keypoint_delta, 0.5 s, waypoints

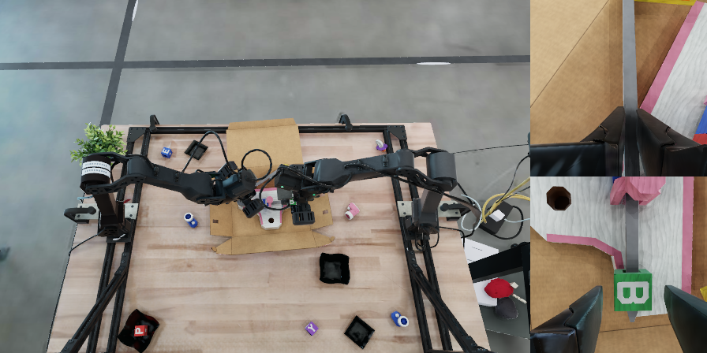R 85 974 383, -26 96 13, -8 -16 98, 41. L -42 984 431, 49 74 45, 56 13 -82, 9. Camera 1041, 0 90 43, 100 0 0

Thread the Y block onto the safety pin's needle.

R528486408501494462471501471 L500500500495499507505501493
